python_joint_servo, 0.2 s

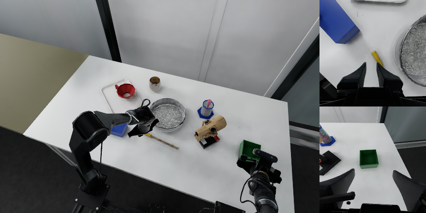R joints -10 68 -19 1 -2 -3, 281 -355 121, 71 -18 -68, -19 -98 6, 100. L joints -28 102 -58 13 50 -88, 289 184 57, 8 17 -98, 78 -63 -4, 27. Camera -109 -50 928, 55 19 -82, 33 -95 -1
right.servo_j([-0.180, 1.188, -0.329, 0.017, -0.030, -0.056])
right.gripper.move(0.100)
left.servo_j([-0.486, 1.783, -1.010, 0.232, 0.875, -1.532])
left.gripper.move(0.027)

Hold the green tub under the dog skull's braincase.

right.servo_j([-0.259, 1.366, -0.357, -0.590, -0.200, 0.445])
left.servo_j([-0.478, 1.743, -0.957, 0.235, 0.808, -1.422])
left.gripper.move(0.028)
